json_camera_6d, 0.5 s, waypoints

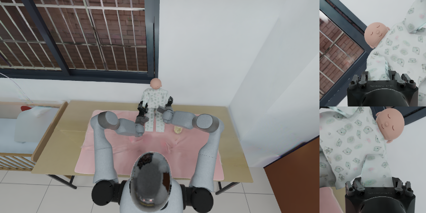R 79 -58 1332, 6 -47 88, 42 -79 -45, 71. L -134 -44 1334, 11 -76 64, 68 53 51, 49. Camera 1312, 2 -64 -77
{"right": {"position": [0.079, -0.058, 1.332], "rotation": [-0.904, -0.399, -0.157, 0.425, -0.786, -0.450], "gripper": 0.071}, "left": {"position": [-0.134, -0.044, 1.334], "rotation": [0.729, -0.376, -0.572, 0.675, 0.533, 0.510], "gripper": 0.049}}

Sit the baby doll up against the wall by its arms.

{"right": {"position": [0.080, -0.024, 1.422], "rotation": [-0.899, -0.382, -0.213, 0.433, -0.701, -0.567], "gripper": 0.030}, "left": {"position": [-0.133, -0.013, 1.428], "rotation": [0.722, -0.274, -0.636, 0.680, 0.456, 0.575], "gripper": 0.007}}
